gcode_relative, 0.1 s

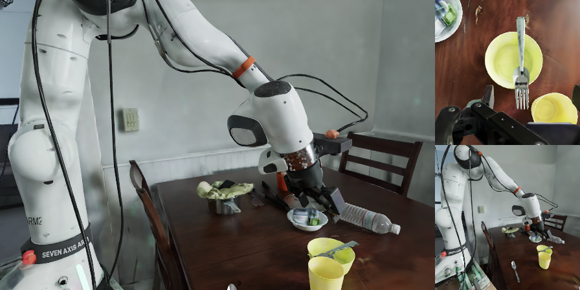R 468 -388 185, 44 -12 -89, -28 -96 -1, 89. Camera -109 -628 496, 68 70 -22, 71 -70 -4

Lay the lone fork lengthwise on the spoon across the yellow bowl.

G91 G1 X0.0 Y0.0 Z0.0 A0.0 B0.0 C0.0 S88.4
